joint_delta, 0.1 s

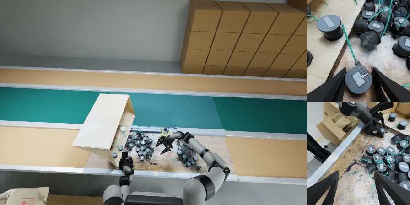R joints -43 40 -55 -83 17 -17 -80, 399 -36 146, -43 65 -63, 83 55 0, 61. L joints 47 5 0 -139 -5 35 2, 380 214 13, 83 14 -54, 17 -99 0, 45. Camera -71 9 1165, 68 1 -74, 4 -100 2

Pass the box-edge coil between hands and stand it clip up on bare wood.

R500500500500500500500499 L513491496488493506503499
